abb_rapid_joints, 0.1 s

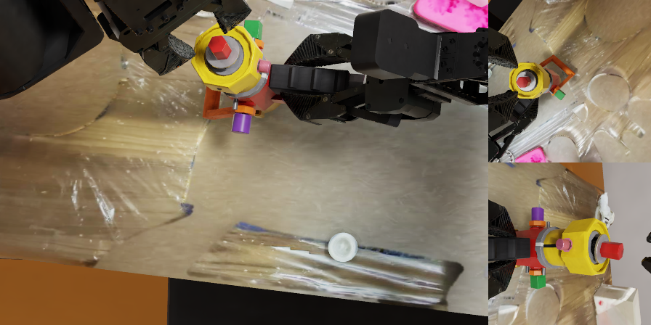R joints -64 -43 132 -82 -50 -32 10, 302 -45 70, 7 86 -51, 99 -10 -2, 26. L joints -81 27 -101 -123 169 -43 81, 310 0 226, -5 1 -100, 57 -82 -4, 32. Camera 146 -210 901, 8 25 -96, 2 -97 -25
T_ROB_R: MoveAbsJ [-64.1,-42.7,132.2,-81.5,-49.5,-32.4,10.4], vmax, fine, tool0;
T_ROB_R: g_MoveTo 25.9;
T_ROB_L: MoveAbsJ [-80.7,26.6,-100.9,-122.8,169.1,-43.2,81.0], vmax, fine, tool0;
T_ROB_L: g_MoveTo 31.6;

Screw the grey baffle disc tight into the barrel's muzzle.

T_ROB_R: g_MoveTo 0.0;
T_ROB_L: MoveAbsJ [-78.8,26.3,-100.1,-118.4,171.4,-39.8,80.4], vmax, fine, tool0;
T_ROB_L: g_MoveTo 31.7;
